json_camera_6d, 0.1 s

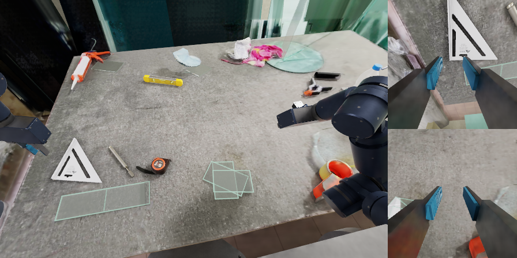R 326 -18 654, -9 18 98, 98 -16 12, 34. L -524 76 627, -4 62 78, 100 8 -2, 33. Base. Head -11 52. Camera 681, 0 -63 -78
{"right": {"position": [0.326, -0.018, 0.654], "rotation": [-0.175, -0.971, 0.161, 0.980, -0.156, 0.122], "gripper": 0.034}, "left": {"position": [-0.524, 0.076, 0.627], "rotation": [0.073, -0.778, 0.625, 0.997, 0.081, -0.016], "gripper": 0.033}, "base": [0.000, 0.000, 0.000], "head": [-0.200, 0.900]}

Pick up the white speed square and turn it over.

{"right": {"position": [0.326, -0.018, 0.654], "rotation": [-0.174, -0.972, 0.160, 0.980, -0.156, 0.122], "gripper": 0.032}, "left": {"position": [-0.529, 0.078, 0.655], "rotation": [0.059, -0.782, 0.620, 0.998, 0.063, -0.017], "gripper": 0.033}, "base": [0.000, 0.000, 0.000], "head": [-0.199, 0.899]}
